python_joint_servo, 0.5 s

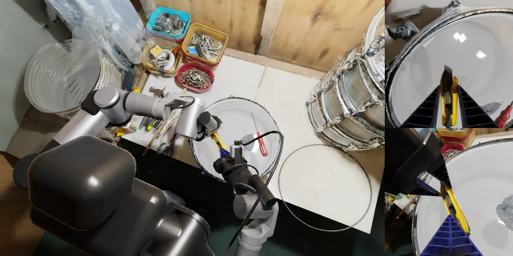R joints 23 -38 -22 -139 -83 66 -105, 288 -210 185, 57 61 -55, 49 -79 -36, 0. L joints -90 10 -64 -77 70 87 -47, 341 -150 164, 14 -11 -98, 77 -61 18, 32. Camera 155 -273 1078, 19 22 -96, 37 -92 -14
right.servo_j([0.397, -0.658, -0.382, -2.421, -1.442, 1.146, -1.831])
right.gripper.move(0.000)
left.servo_j([-1.575, 0.178, -1.112, -1.341, 1.215, 1.512, -0.819])
left.gripper.move(0.032)

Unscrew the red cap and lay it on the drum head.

left.servo_j([-1.582, 0.173, -1.113, -1.325, 1.218, 1.518, -0.810])
left.gripper.move(0.045)
